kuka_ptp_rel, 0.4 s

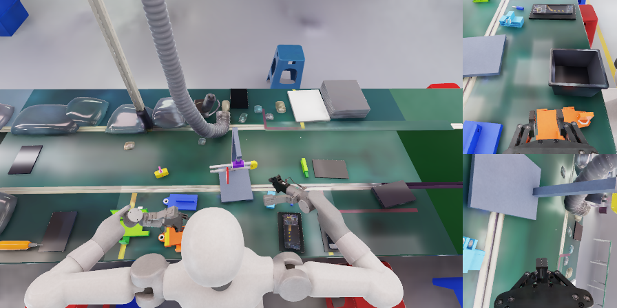R joints -38 82 25 -120 -4 -3 27, 448 -251 169, 69 46 -56, 54 18 82, 0. L joints -51 89 79 -120 -48 -3 -47, 266 148 108, 7 -84 -54, -100 -7 -2, 31. Camera -97 -16 1244, 55 -3 -84, -4 -100 2

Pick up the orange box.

R: PTP_REL {A1 0.64, A2 8.78, A3 -0.35, A4 3.18, A5 14.68, A6 14.37, A7 18.72}
L: PTP_REL {A1 4.42, A2 14.82, A3 5.12, A4 -5.52, A5 8.88, A6 -6.76, A7 1.02}
L: GRIP(30.5)
